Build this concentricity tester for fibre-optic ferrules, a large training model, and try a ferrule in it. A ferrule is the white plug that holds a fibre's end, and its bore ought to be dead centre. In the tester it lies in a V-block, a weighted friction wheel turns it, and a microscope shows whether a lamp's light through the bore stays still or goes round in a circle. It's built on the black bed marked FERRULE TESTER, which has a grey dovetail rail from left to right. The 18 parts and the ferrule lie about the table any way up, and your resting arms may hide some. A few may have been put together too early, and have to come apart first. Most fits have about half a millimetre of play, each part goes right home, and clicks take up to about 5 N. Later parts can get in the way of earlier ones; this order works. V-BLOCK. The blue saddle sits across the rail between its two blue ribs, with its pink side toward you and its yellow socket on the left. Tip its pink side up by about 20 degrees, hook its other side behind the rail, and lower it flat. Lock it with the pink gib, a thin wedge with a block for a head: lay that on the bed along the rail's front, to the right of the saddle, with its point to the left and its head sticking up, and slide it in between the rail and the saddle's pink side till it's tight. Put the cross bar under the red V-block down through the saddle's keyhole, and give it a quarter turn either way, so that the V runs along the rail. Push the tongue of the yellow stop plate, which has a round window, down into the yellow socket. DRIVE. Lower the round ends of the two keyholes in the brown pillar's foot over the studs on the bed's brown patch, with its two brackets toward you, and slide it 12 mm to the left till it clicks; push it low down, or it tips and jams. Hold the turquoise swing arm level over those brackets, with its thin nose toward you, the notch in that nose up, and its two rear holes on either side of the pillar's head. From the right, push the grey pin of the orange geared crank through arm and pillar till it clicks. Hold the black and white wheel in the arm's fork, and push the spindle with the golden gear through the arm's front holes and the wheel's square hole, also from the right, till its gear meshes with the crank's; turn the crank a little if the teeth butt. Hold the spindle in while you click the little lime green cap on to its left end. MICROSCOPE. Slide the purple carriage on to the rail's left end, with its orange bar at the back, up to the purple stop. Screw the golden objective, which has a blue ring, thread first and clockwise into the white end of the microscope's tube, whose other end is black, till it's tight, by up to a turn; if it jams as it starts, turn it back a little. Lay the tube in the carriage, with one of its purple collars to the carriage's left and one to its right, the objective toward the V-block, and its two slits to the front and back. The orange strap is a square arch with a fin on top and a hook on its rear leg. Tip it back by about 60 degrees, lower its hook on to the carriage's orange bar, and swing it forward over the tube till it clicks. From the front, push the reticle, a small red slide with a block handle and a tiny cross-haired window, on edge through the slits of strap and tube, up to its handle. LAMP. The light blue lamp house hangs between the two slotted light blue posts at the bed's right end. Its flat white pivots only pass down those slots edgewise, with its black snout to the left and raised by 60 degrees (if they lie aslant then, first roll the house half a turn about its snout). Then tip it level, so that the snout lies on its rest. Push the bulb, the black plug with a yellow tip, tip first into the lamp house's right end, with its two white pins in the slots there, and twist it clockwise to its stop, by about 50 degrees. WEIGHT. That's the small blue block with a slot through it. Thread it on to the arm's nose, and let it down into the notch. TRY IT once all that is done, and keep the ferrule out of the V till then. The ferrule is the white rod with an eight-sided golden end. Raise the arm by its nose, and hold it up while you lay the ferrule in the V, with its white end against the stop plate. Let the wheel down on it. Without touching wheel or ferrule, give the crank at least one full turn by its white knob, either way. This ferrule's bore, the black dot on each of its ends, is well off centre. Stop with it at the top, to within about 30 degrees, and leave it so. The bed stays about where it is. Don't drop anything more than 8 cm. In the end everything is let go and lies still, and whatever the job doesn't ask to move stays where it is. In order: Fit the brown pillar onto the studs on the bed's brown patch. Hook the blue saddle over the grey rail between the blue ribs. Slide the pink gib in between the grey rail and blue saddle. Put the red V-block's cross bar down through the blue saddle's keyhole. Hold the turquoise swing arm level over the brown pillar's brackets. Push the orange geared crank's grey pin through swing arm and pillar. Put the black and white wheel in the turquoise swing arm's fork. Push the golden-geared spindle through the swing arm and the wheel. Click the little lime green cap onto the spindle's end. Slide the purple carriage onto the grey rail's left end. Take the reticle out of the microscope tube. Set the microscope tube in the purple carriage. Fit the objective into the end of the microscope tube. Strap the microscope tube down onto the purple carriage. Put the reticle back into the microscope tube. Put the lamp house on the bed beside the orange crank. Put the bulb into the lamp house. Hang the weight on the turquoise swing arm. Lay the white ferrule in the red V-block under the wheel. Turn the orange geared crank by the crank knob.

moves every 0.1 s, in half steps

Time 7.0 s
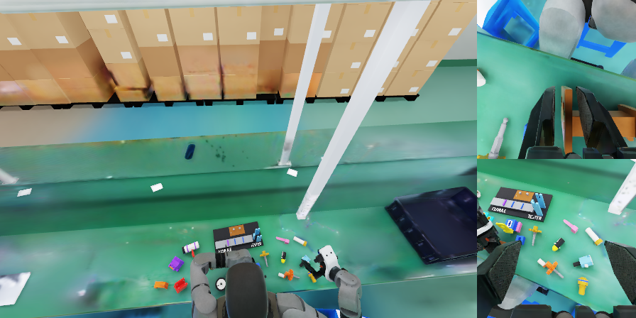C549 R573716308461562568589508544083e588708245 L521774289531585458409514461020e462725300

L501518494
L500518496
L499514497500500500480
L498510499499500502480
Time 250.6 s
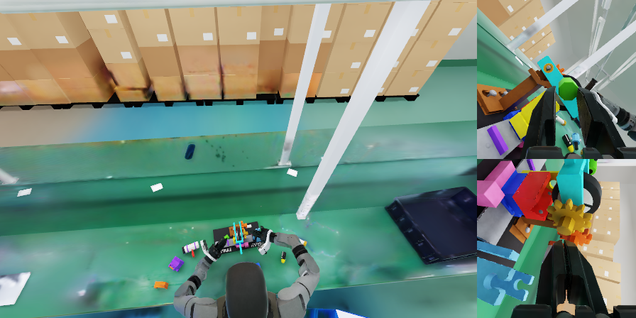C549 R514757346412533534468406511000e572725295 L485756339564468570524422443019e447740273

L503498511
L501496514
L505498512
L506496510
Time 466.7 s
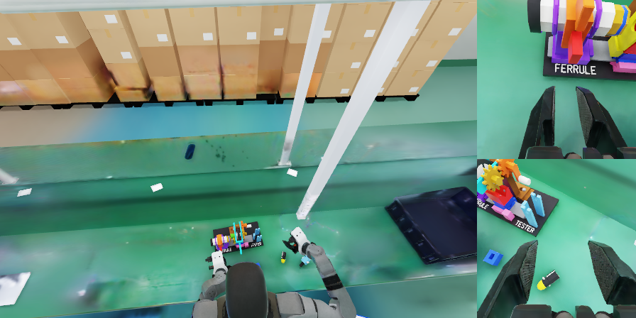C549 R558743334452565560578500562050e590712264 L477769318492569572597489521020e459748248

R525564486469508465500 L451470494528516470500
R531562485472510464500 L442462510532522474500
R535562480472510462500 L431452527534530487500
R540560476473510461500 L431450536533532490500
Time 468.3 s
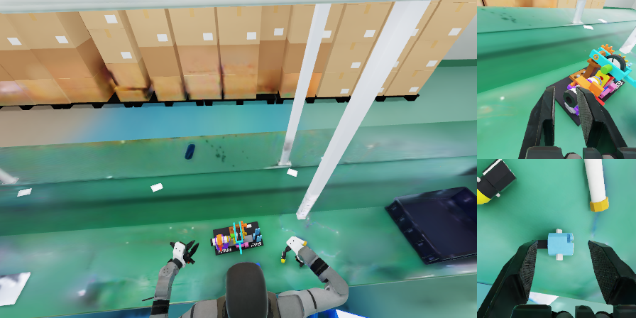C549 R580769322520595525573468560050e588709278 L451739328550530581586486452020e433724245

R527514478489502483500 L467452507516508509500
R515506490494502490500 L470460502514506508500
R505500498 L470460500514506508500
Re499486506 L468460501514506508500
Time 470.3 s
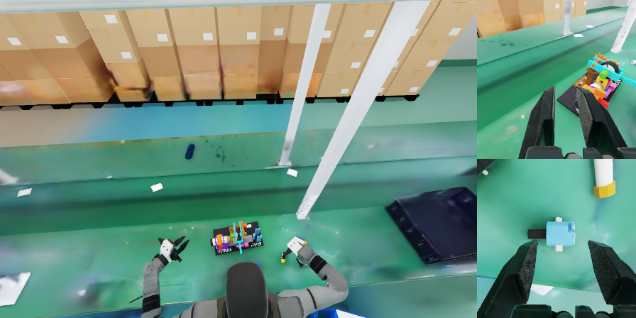C549 R583770319526594521572466561050e588706280 L443727328558523578580499440020e431720248

hold
hold
R503516504
R504530505
R503528504499500502500
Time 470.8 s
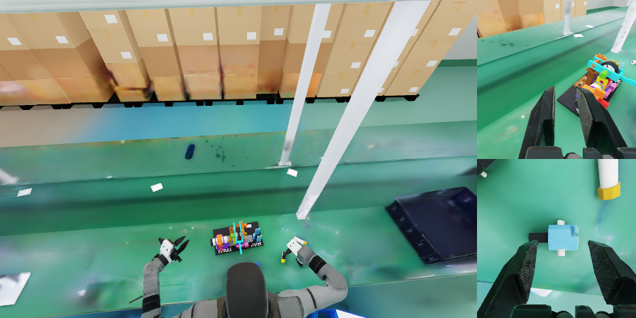C549 R583773320525594521572467561050e587708280 L443727328558523578580500440020e431720248

R507526504
R507524504
R506524506
R504516502
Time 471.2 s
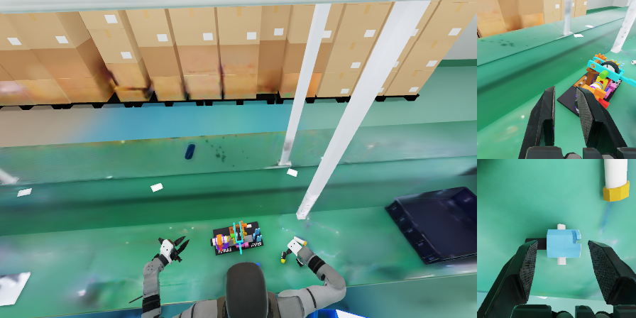C549 R584777320525595520573467561050e587709281 L443727328558523578580500440020e431720248

R501514503
R501514503
R501516503
R503514504
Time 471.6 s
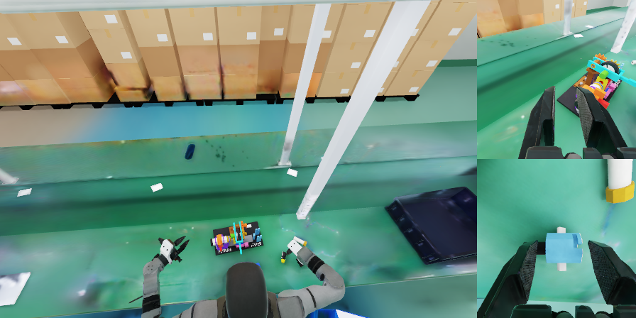C549 R585779321525595521573467560050e587711281 L443727328558523578580500440020e431720248

R503514504
R500512504
R499508502500498500460
R497504501500498500460
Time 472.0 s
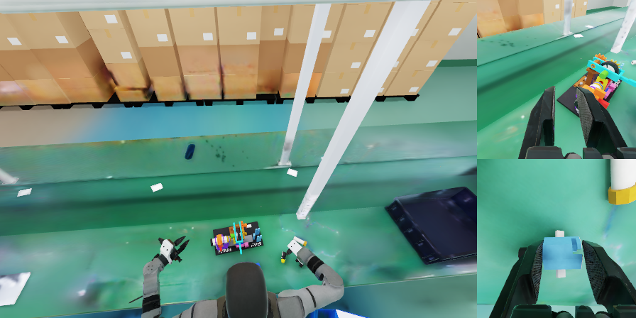C549 R585780321525594521573467560037e586712281 L443727328558523578580499440020e431720248

R497502501500498500463
R498502499500498500465
R498502499500498500465
R497502501500498500465
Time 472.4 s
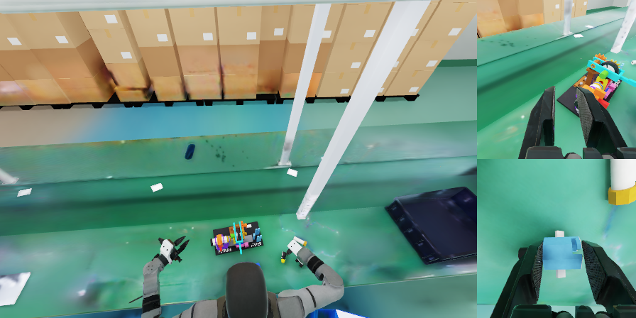C549 R585780321525594521572467561036e586712281 L443727328558523578580499440020e431720248

hold
hold
hold
hold
R500486500
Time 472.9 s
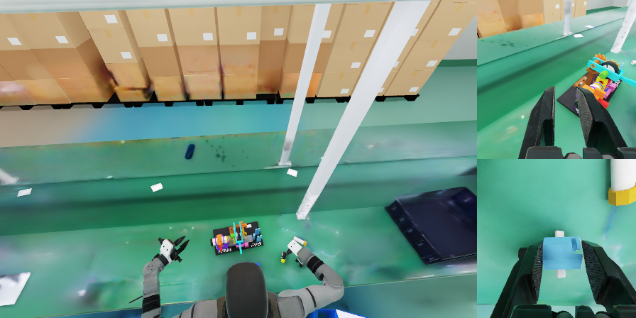C549 R585780321525594521572467561036e587711281 L443727328558523578580499440020e431720248

R502470501
R497456505503504504490
R496448512504508509490
R480458525507514522490
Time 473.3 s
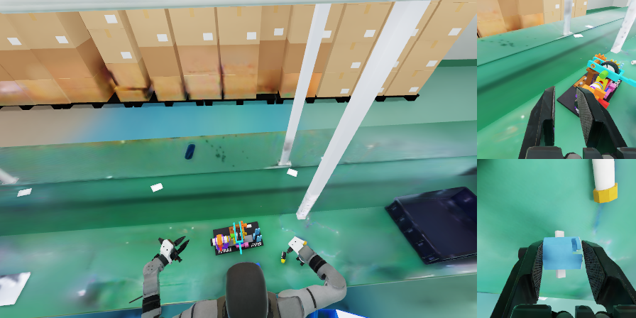C549 R585774322524595522574468559036e587708281 L443727328558523578580499440020e431720248

R468468538511520531490
R454472548515522540490
R446470550516522543490
R438460555517520543490
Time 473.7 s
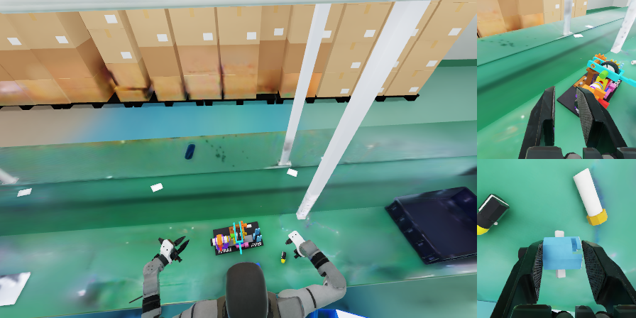C549 R578770330507596527585480548036e587708282 L443727328558523578580499440020e431720248

R432458554517518545490
R453468536512512532490
R451466533512510533490
R443462535512510536490
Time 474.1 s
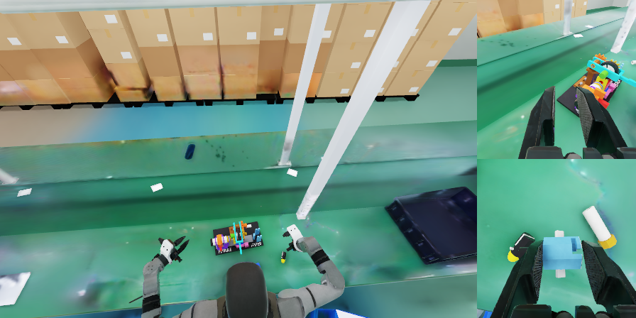C549 R569765335490594533591495541036e586709283 L443727328558523578580499440020e431720248

R452468531509508530490
R447464531510508533490
R440458531510508540490
R426452533510510549490
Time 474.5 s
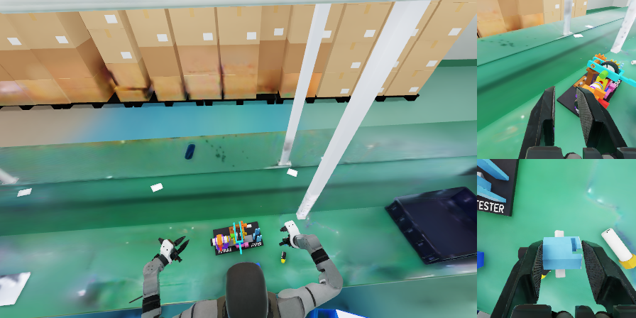C549 R560761340474589538592512536036e585711285 L443727328558523578580499440020e431720248

R423450533509510550490
R426450528507510551490
R428450527507510551490
R434452526507510551490
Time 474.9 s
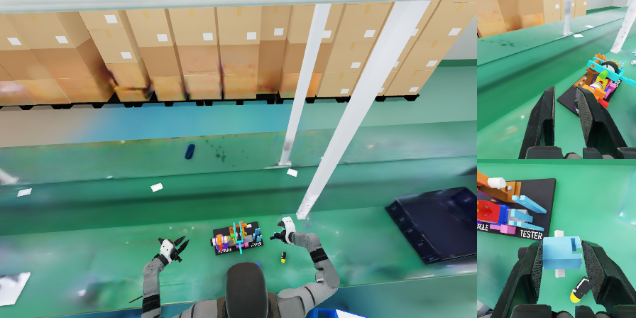C549 R548755344454578543588535531036e584714286 L443727328558523578580499440020e431720248

R436458522504510552490
R441462521501512553490
R444464520499512552490e479546505
R449470518498514551490e474554502
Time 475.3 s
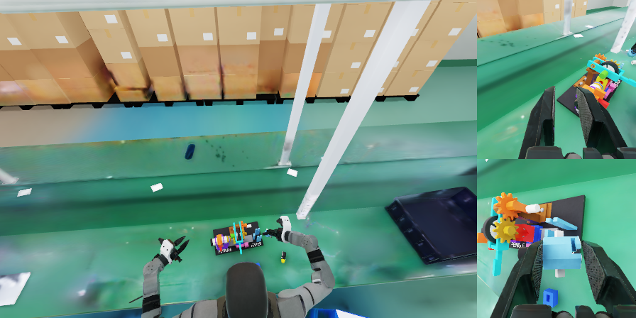C549 R538753347437563546577559524036e581720286 L443727328558523578580499440020e431720248

R455474517496516550490
R465480518494518545490
R463482519493518546490
R465486520495518543490e463550496
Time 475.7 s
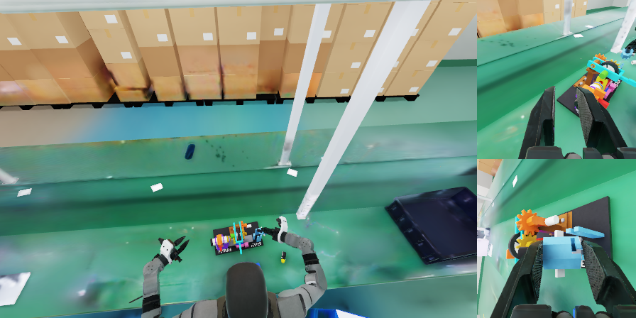C549 R531753349428548550562578513036e577729286 L443727328558523578580499440020e431720248

R467488519495518538490e459550496
R481486515500512525490
R497494510501506510490
R497498505503502506490
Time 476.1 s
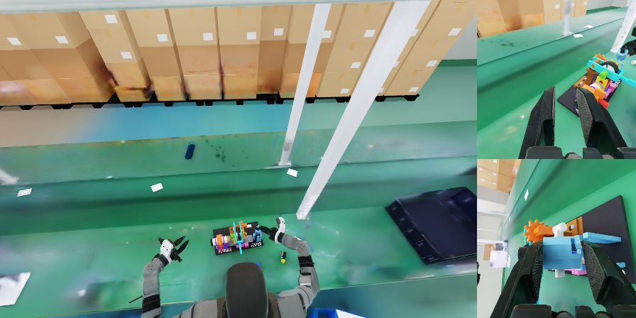C549 R529754351427541555553585506036e572735285 L443727328558523578580499440020e431720248

R492500502503500506490e478516502
R490500501503498506490e478518502
R493500501503498506490
R501498503
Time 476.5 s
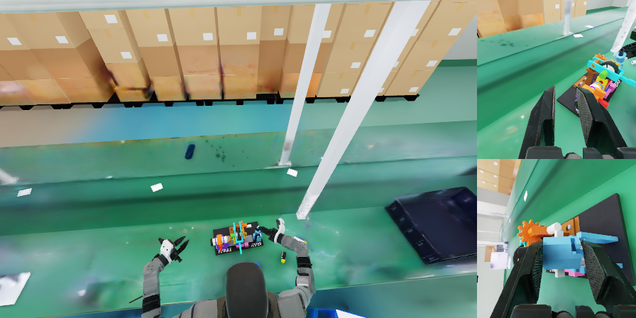C549 R529756351427541555552585506036e569737285 L443727328558523578580499440020e431720248

R493496501504496505490
R493496501503496504490
R491494500
R489490499e490506501
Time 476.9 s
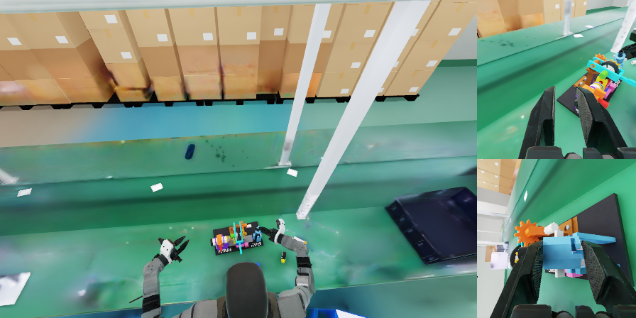C549 R529758351427540555551586506036e569737285 L443727328558523578580499440020e431720248

R489488499e490506501
R489486499504496505490
R493486501
R491486500504496505490
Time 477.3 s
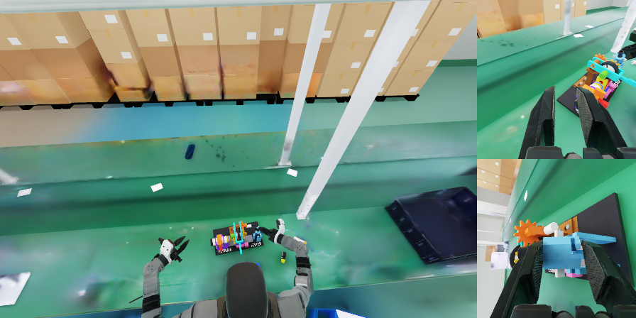C549 R529758351427540555551586506036e568738285 L443727328558523578580499440020e431720248

R491486500
R494490499
R496492500
R497496501
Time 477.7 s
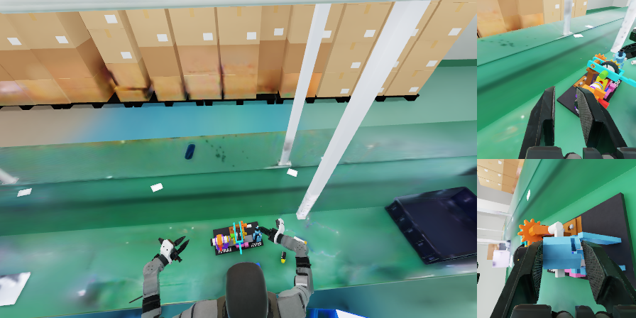C549 R528757351426538555550586508036e568737285 L443727328558523578580499440020e431720248

hold
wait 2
R500502500
R500506500501502498490
R503506499
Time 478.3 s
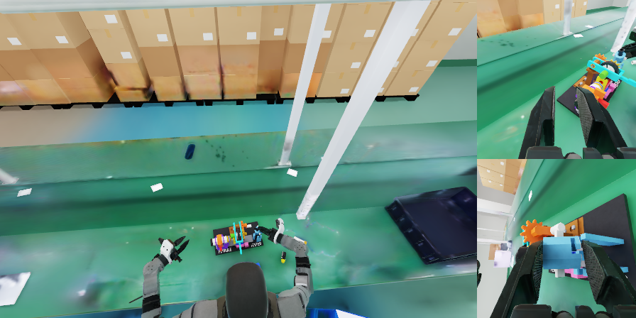C549 R527756351425537555549587508036e568738285 L443727328558523578580499440020e431720248

R503508499
R504508497
R504508497
R503508499
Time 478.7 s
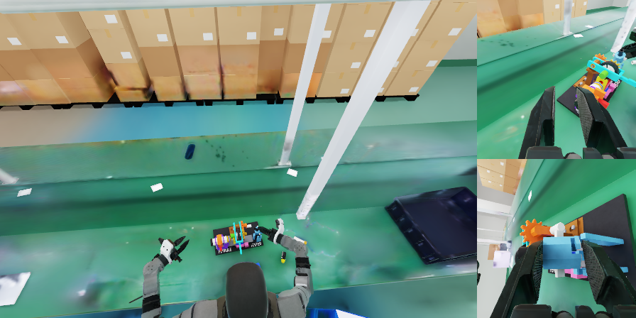C549 R527756351426537555550586509036e568738285 L443727328558523578580499440020e431720248

R503508499
R503506499
R503504499
hold
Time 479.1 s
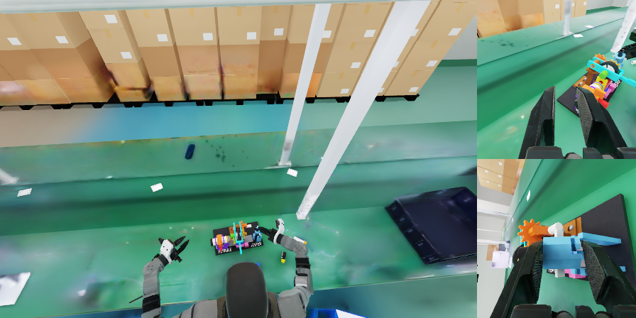C549 R528757351426538556550586508036e568738284 L443727328558523578580499440020e431720248

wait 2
R500504500
R500508500
R500510500
R500512500
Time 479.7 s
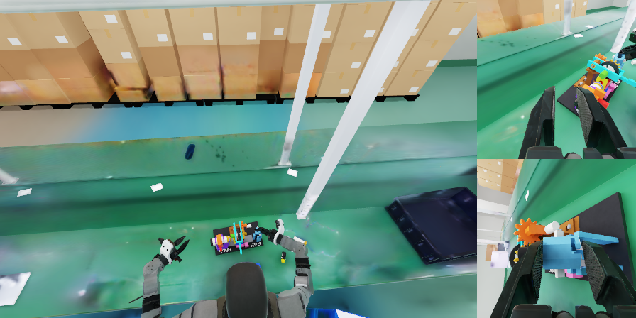C549 R528758351426539555551586508036e568738284 L443727328558523578580499440020e431720248

R500512500
R500512500
R497512501
R497512501
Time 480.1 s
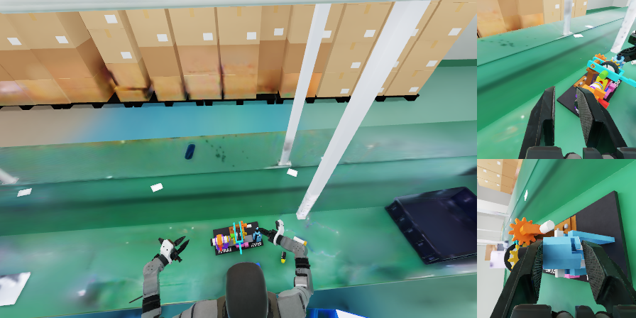C549 R528760351426539555551586508036e568738284 L443727328558523578580499440020e431720248

R497512501
R500510500
R500512500
R500512500
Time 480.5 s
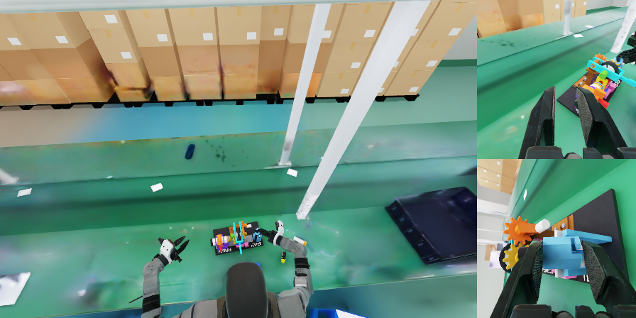C549 R528762351426538555551586508036e568738284 L443727328558523578580499440020e431720248

R499512502
R499514502
R497514501
R497512501
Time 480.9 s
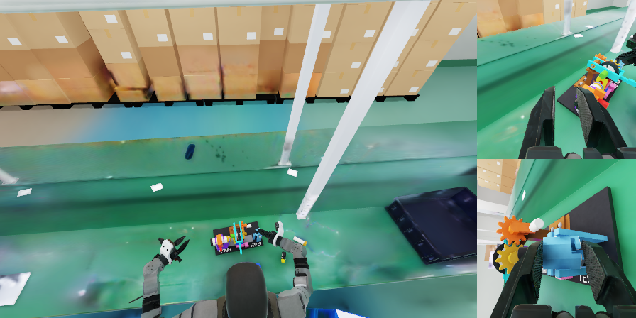C549 R528765351426539556551586507036e567738284 L443727328558523578580499440020e431720248

R498508499
R499506497498498499490
R499504497
R499504497
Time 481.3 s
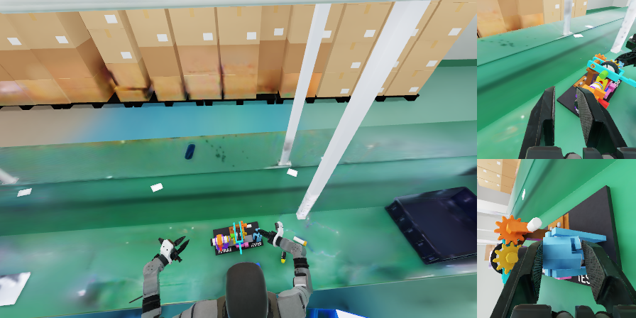C549 R528765351426538555550586508036e567738284 L443727328558523578580499440020e431720248

R501504498
R501504498
R501504498
R501504498
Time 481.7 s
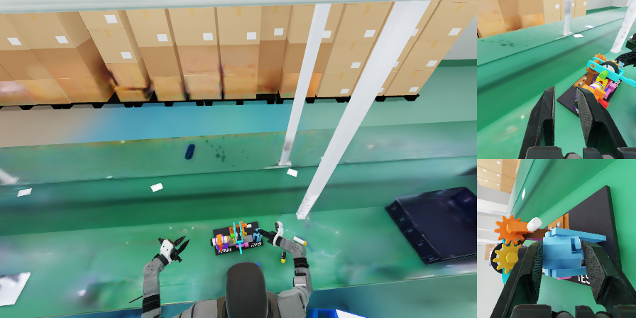C549 R528765351426539555550586508036e567738284 L443727328558523578580499440020e431720248

R501504498
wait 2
R498500499502500488490
R498498499505500473490
R497496501507500465490
R496496498507502465490
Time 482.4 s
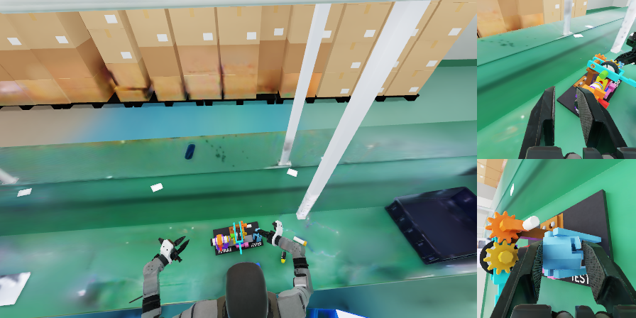C549 R528765351432548556563577511036e567738284 L443727328558523578580499440020e431720248

R496496498507502465490
R496496498507502465490
R496496498508500464490
R496496498508502464490
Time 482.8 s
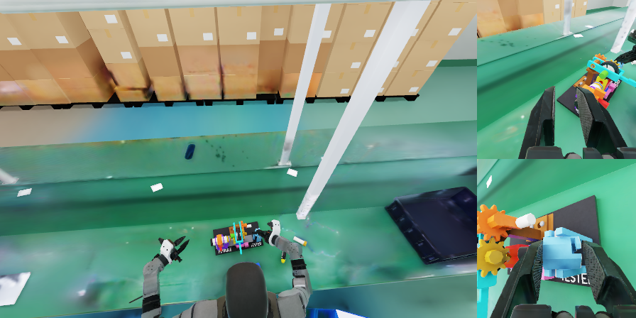C549 R528765351444559558578561514036e566739284 L443727328558523578580499440020e431720248

R496496500508502464490
R496496500508500464490
R496496498508500464490
R496498498508500464490
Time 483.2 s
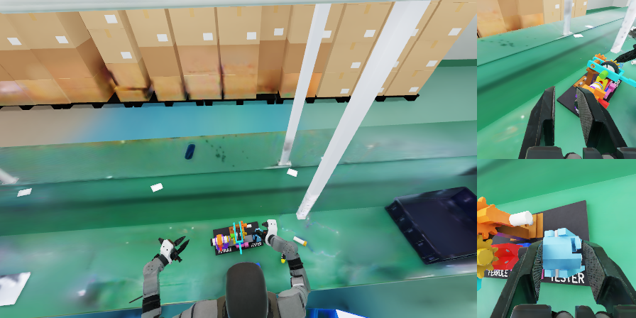C549 R528764351459567562590541515036e565739285 L443727328558523578580499440020e431720248

R492498498508500464490
R492498498508500464490
R494498499508500464490
R495498497508500464490
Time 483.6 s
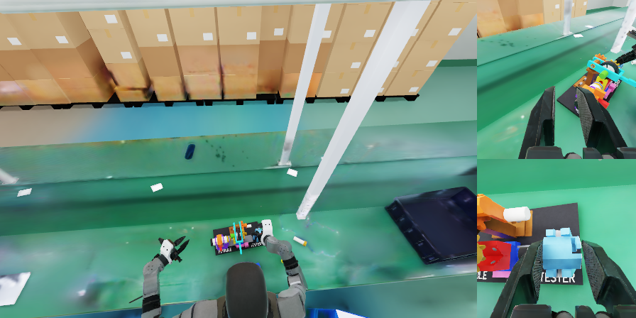C549 R527764351474572565597519517036e562740287 L443727328558523578580499440020e431720248

R495498497508500464490
R495498497509500462490
R496498498506498476490
R496498498504498488490
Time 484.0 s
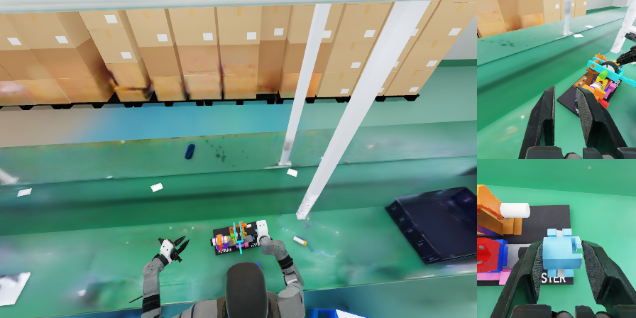C549 R527764351488573568598500517036e559740289 L443727328558523578580499440020e431720248

hold
hold
hold
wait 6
R497500501499500502514
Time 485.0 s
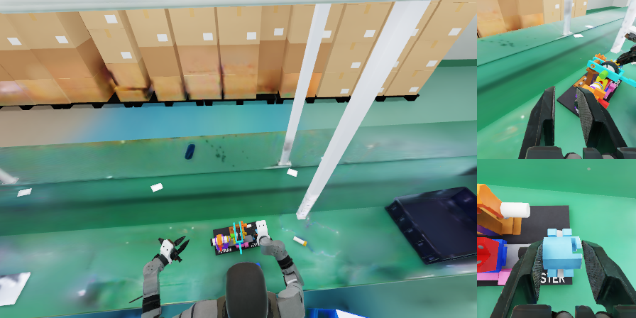C549 R527764351489572568598499518037e559740289 L443727328558523578580499440020e431720248

R497500501499500502511
R500500500500500500509
hold
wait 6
R500490491
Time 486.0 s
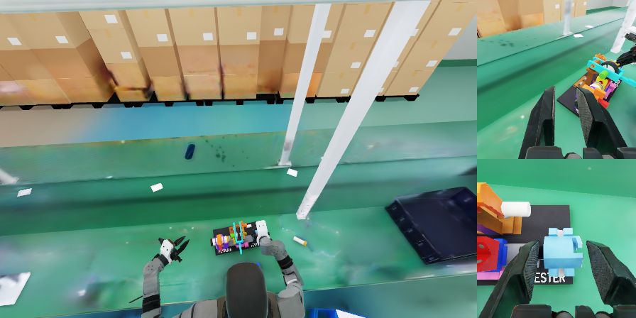C549 R527764351489572568598499518046e559740289 L443727328558523578580499440020e431720248

R501480482
R501470473
R499466472
R493458483504488502500
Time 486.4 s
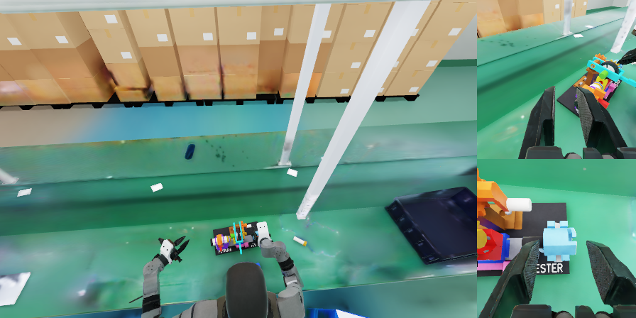C549 R528759347489572568598498517046e559740289 L443727328558523578580499440020e431720248

R486450497510480503500
R484434517519470503490
R484426530525464504490e544456528
R489418537530464503494e552446526
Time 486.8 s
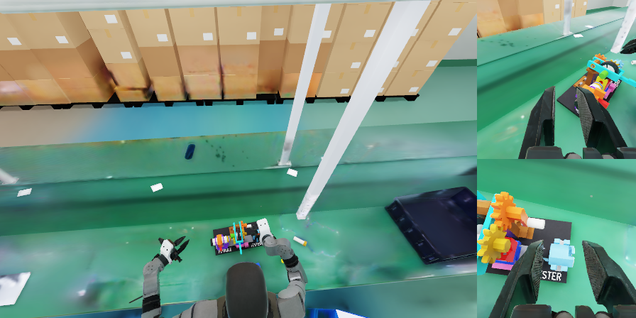C549 R526748350477564573594496534037e563735292 L443727328558523578580499440020e431720248

R495416538533466502500
R490416531536466501500
R496416529537468499500
R493420521537468495500
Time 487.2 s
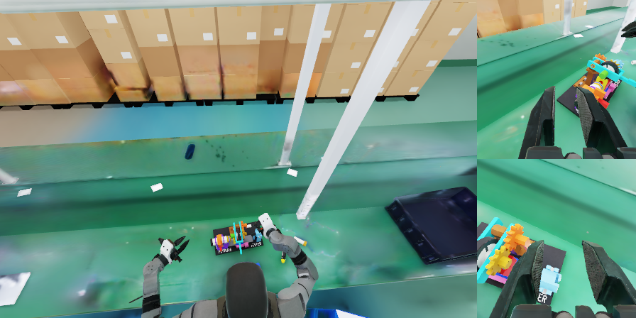C549 R525735355461550577585488551037e572727294 L443727328558523578580499440020e431720248

R493424517535468494500
R489434508533466490500
R487442502532466488500
R487452495531464485500
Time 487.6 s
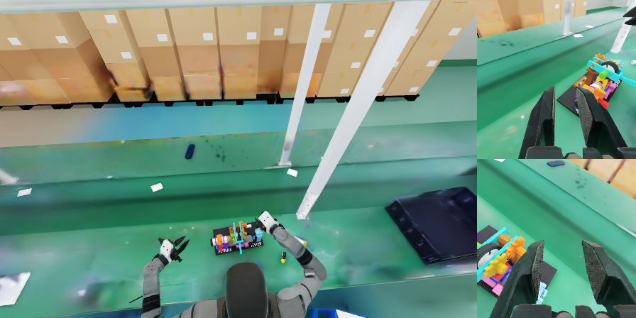C549 R523726356447540575572473565037e577720293 L443727328558523578580499440020e431720248

R485460490529464484500
R486468483526464482500
R488478480522464480500
R490488476521464477500
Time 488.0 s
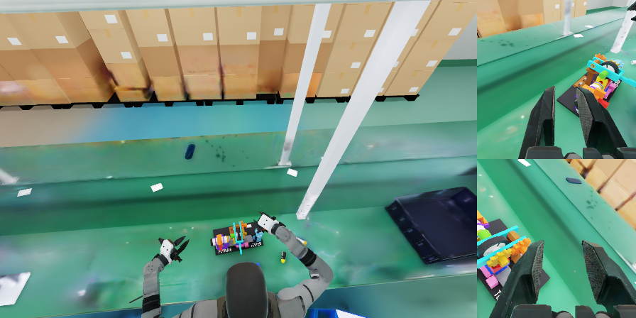C549 R520722352435538566551458575037e581715291 L443727328558523578580499440020e431720248

R491494475519464476500
R495504472519466474500
R497510471517466473500
R502518471513466471500
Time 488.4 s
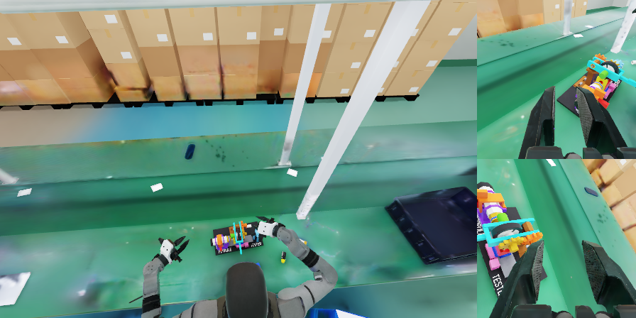C549 R518725346428543554526445579037e583712288 L443727328558523578580499440020e431720248

R503522470513466471500
R511530472512468470500
R512534470510468469500
R517538473508468468500
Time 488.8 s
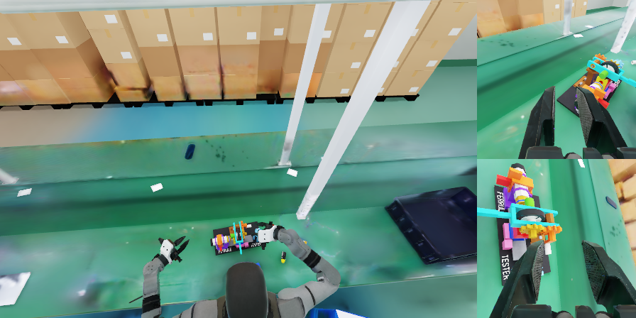C549 R519731339426554540499439579037e584710287 L443727328558523578580499440020e431720248

R520542472507468465500
R525546475507470465500
R528548477506470464500
R532550479506470464500
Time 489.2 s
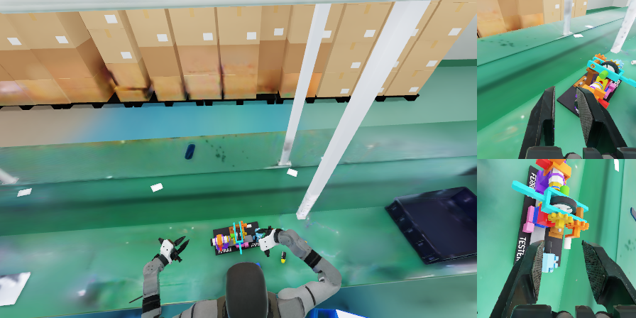C549 R522740333431568526471441575037e585709286 L443727328558523578580499440020e431720248

R535552480506472464500
R539552482506472463500
R543552484505472462500
R548552487503474461500
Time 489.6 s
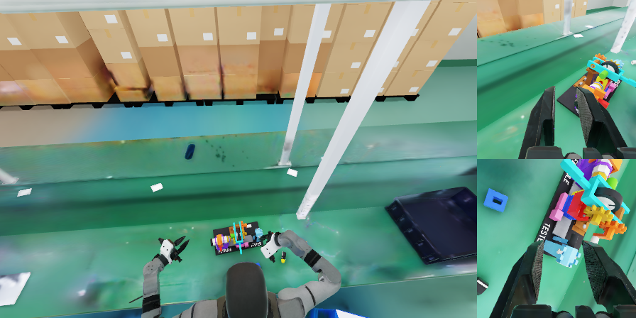C549 R528749328444581516445449566037e584709287 L443727328558523578580499440020e431720248

R550552488503474461500
R552552492503474461500
R553552494503474461500
R558550497503476461500
